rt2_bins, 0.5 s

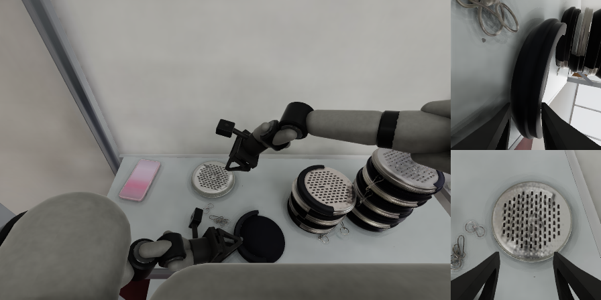R 507 33 126, 14 55 -82, 97 -25 0, 50. L 305 22 21, 32 -84 -43, 15 -40 90, 28. Base. Camera 65 63 618, 71 -2 -71, -1 -100 2

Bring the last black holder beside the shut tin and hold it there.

0 128 128 128 128 128 128 114 122 128 133 129 133 126 255 128 128 128
